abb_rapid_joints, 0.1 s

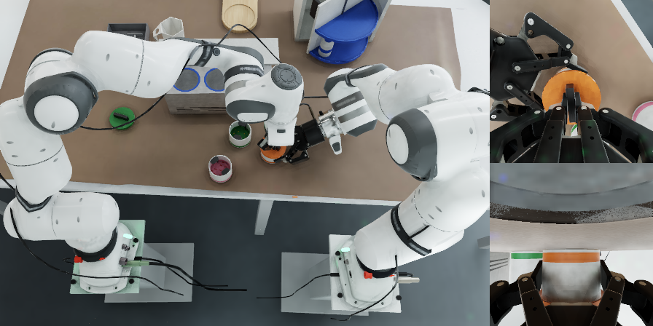R joints 20 7 -5 -151 77 110 24, 288 -97 23, -31 86 -41, -94 -33 1, 70. L joints 2 30 -72 -116 34 121 49, 288 -98 72, -1 0 -100, -74 67 1, 11. Camera -187 -27 1094, 37 1 -93, 6 -100 1
T_ROB_R: MoveAbsJ [20.1,6.9,-4.8,-150.8,77.4,109.9,23.8], vmax, fine, tool0;
T_ROB_R: g_MoveTo 70.2;
T_ROB_L: MoveAbsJ [1.7,29.7,-72.0,-115.6,33.6,121.0,48.7], vmax, fine, tool0;
T_ROB_L: g_MoveTo 11.2;

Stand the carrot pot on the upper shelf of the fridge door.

T_ROB_R: MoveAbsJ [20.1,6.9,-4.9,-151.1,77.5,110.3,23.5], vmax, fine, tool0;
T_ROB_R: g_MoveTo 30.2;
T_ROB_L: MoveAbsJ [1.7,29.8,-72.1,-115.6,33.7,121.0,48.9], vmax, fine, tool0;
T_ROB_L: g_MoveTo 3.0;
